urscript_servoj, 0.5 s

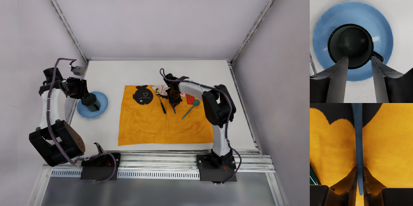R joints 32 120 85 -44 4 19, 344 -93 17, 21 4 -98, 21 -98 0, 8. L joints 27 79 66 -40 26 30, 323 411 177, 65 -15 -75, -21 -98 2, 34. Camera -111 15 850, 49 1 -87, 2 -100 0
servoj([0.5653, 2.0917, 1.4888, -0.7685, 0.0713, 0.3347]) # right
rq_move(233) # right
servoj([0.4793, 1.3866, 1.1468, -0.7069, 0.4578, 0.5279]) # left
rq_move(158) # left

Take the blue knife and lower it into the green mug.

servoj([0.5906, 1.9899, 1.5089, -0.8121, 0.0639, 0.3170]) # right
rq_move(255) # right
servoj([0.3820, 1.2431, 0.9838, -0.5705, 0.5525, 0.3607]) # left
rq_move(156) # left
